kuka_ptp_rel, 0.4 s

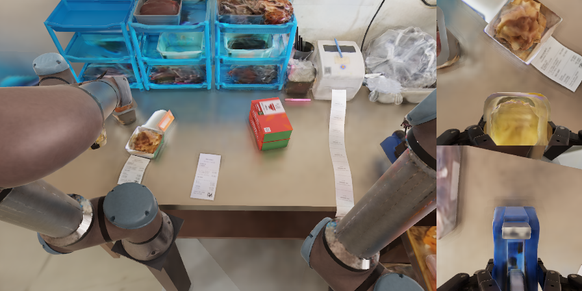R joints 60 -78 121 -140 -77 -59, 536 -392 82, 22 14 -97, -50 87 1, 57. L joints 125 -101 136 -125 -90 -97, 202 610 107, 0 0 -100, -73 -69 0, 73. Camera -200 -1 852, 56 22 -80, 36 -93 -1

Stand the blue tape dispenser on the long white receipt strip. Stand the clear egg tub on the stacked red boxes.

R: PTP_REL {A1 10.44, A2 2.78, A3 -2.76, A4 -2.08, A5 -1.64, A6 10.51}
R: GRIP(17.1)
L: PTP_REL {A1 -19.62, A2 -5.11, A3 -1.00, A4 5.96, A5 0.06, A6 -19.62}
L: GRIP(32.9)
